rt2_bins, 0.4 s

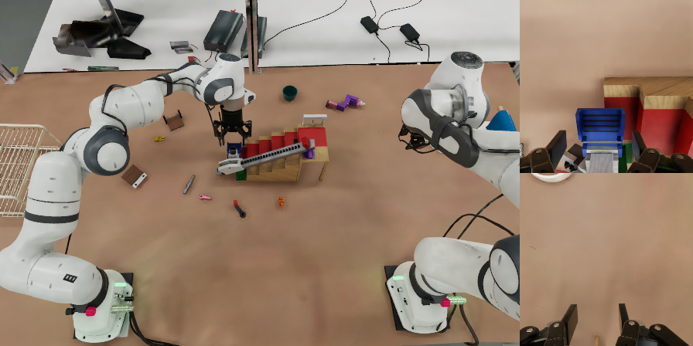R 403 -484 286, 0 0 -100, -99 -12 1, 48. L 529 87 87, -32 2 -95, -3 -100 -1, 73. Camera -157 -10 1206, 44 0 -90, -2 -100 -1

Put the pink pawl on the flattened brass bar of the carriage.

0 128 128 128 128 128 128 117 134 128 147 128 128 128 41
